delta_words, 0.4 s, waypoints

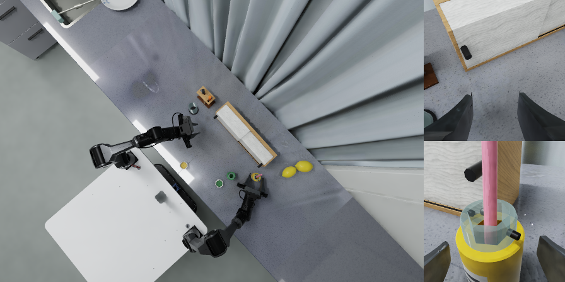R 241 1265 -78, 36 24 90, 93 -1 -37, 69. L -80 1148 173, 73 64 21, 28 0 -96, 39. Camera 1299, 0 100 10, 100 0 0

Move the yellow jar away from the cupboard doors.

R down 2 tipaway 0 close 41 L open 1
